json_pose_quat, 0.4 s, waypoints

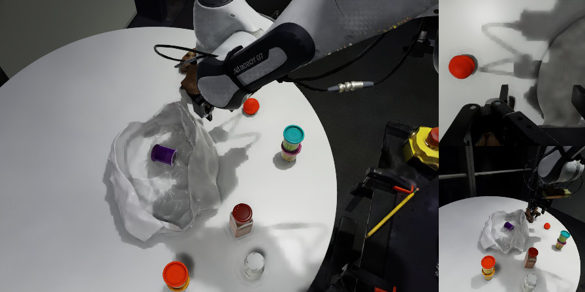R 602 -102 146, -1 -2 -100, 41 91 -2, 68. Camera 391 425 972, 18 -46 -87, -93 -37 0
{"arm": {"position": [0.602, -0.102, 0.146], "rotation": [0.005, -0.208, -0.978, 0.011], "gripper": 0.068}}

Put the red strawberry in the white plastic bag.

{"arm": {"position": [0.567, -0.195, 0.123], "rotation": [0.002, -0.449, -0.894, -0.001], "gripper": 0.072}}
